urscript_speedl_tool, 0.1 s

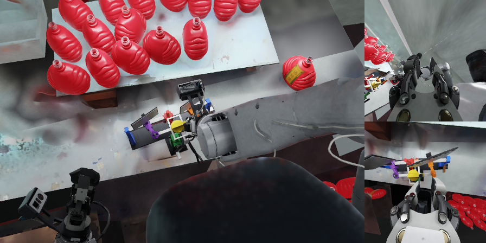R 39 825 283, -21 86 46, 95 7 31, 28. L -205 618 85, 24 -58 78, 12 -78 -61, 18. Camera 1042, 0 95 32, 100 0 0

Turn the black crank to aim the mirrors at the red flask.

speedl(in_tool([0.037, 0.083, -0.010, 0.33, 0.16, 0.37]), a=5) # right
rq_move(193) # right
speedl(in_tool([0.000, 0.000, 0.000, 0.00, 0.00, 0.00]), a=5) # left
rq_move(214) # left
